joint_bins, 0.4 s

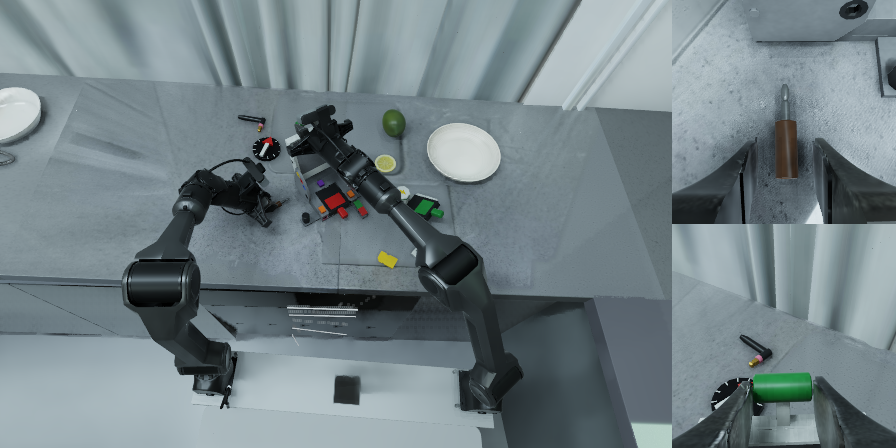R joints 44 127 -121 -20 18 22, 502 131 179, 77 55 -33, 59 -81 0, 32. L joints 6 95 -62 -44 49 83, 376 217 36, 37 -47 -81, -79 -61 -1, 27. Camera -115 28 873, 47 2 -88, 6 -100 1

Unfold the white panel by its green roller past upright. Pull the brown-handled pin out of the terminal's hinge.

128 128 128 128 128 128 0 128 128 128 128 128 128 71
